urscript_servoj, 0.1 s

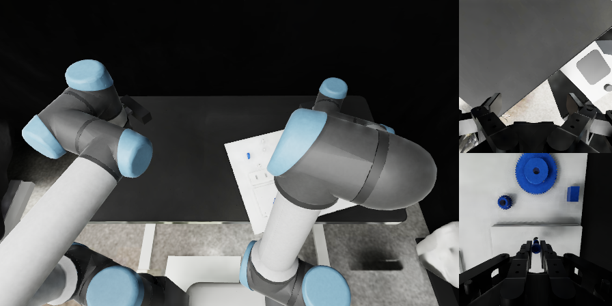R joints -203 -74 116 -131 -90 -39, 520 -329 70, 0 0 -100, 28 -96 0, 12. L joints -204 -116 117 -89 -90 17, 326 253 288, -4 2 -100, -66 -75 1, 85. Camera -81 -32 942, 54 1 -84, 0 -100 -1
servoj([-3.5514, -1.2998, 2.0191, -2.2871, -1.5719, -0.6893]) # right
rq_move(220) # right
servoj([-3.5595, -2.0183, 2.0427, -1.5504, -1.5700, 0.3042]) # left
rq_move(0) # left

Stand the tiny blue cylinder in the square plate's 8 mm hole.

servoj([-3.5406, -1.3285, 2.0504, -2.2937, -1.5716, -0.6789]) # right
rq_move(255) # right
